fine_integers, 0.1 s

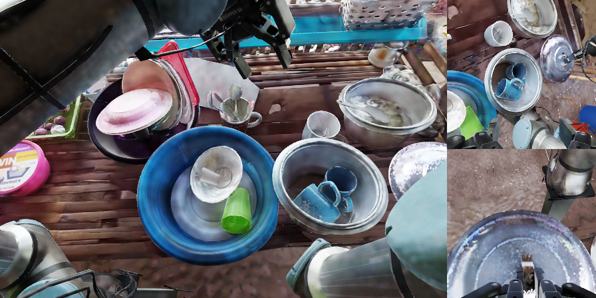R 322 -506 200, -42 5 -90, 12 99 0, 16. L 390 -52 437, -29 -54 -79, -25 -76 60, 75. Camera 66 -17 768, 46 6 -89, 8 -100 -3
32214,-50646,19969,-1699,-26957,-333,1628,39036,-5224,43712,24648,-4419,-2631,7526

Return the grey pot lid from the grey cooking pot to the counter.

32558,-50018,17864,-1696,-26948,-358,13,39036,-5227,43705,24651,-4419,-2635,7474
